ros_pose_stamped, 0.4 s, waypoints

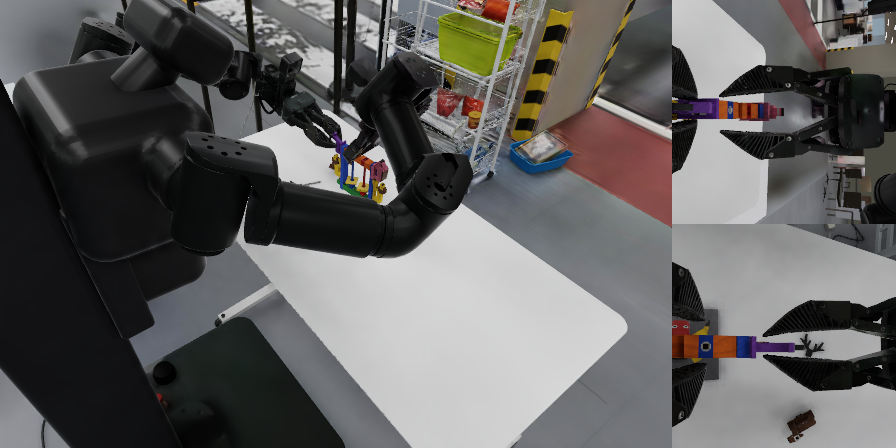R 457 32 247, -7 50 -86, 99 12 -1, 35. L 452 101 250, 12 -96 -26, -99 -12 -1, 17. Camera -163 -689 924, 45 57 -69, 79 -61 1
right_pose: {position: {x: 0.4565, y: 0.0321, z: 0.2466}, orientation: {x: -0.640, y: -0.722, z: -0.169, w: 0.201}}
right_gripper: {position: 0.0350}
left_pose: {position: {x: 0.4515, y: 0.1011, z: 0.2497}, orientation: {x: 0.593, y: -0.527, z: 0.458, w: 0.401}}
left_gripper: {position: 0.0170}

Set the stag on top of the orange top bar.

right_pose: {position: {x: 0.4609, y: 0.0310, z: 0.2502}, orientation: {x: -0.640, y: -0.721, z: -0.172, w: 0.201}}
right_gripper: {position: 0.0375}
left_pose: {position: {x: 0.4519, y: 0.1026, z: 0.2479}, orientation: {x: 0.594, y: -0.527, z: 0.455, w: 0.402}}
left_gripper: {position: 0.0179}
